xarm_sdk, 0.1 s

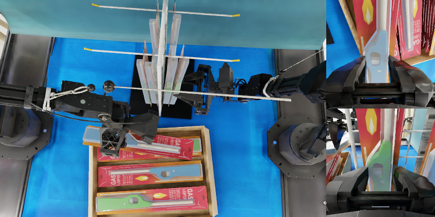R 139 -47 149, 2 100 0, 100 -2 0, 36. L -25 113 135, -18 -6 -98, -98 9 18, 36. Camera -141 -16 916, 27 1 -96, 6 -100 1
right.set_servo_cartesian([139.5, -47.2, 148.6, -129.4, -89.6, 38.2])
right.set_gripper_position(432)
left.set_servo_cartesian([-24.8, 112.6, 135.3, 169.8, -4.1, -94.7])
left.set_gripper_position(433)

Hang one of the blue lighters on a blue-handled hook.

right.set_servo_cartesian([139.3, -46.9, 148.6, -121.5, -89.6, 30.3])
right.set_gripper_position(0)
left.set_servo_cartesian([-2.0, 133.4, 133.3, 165.0, -9.0, -96.8])
left.set_gripper_position(0)
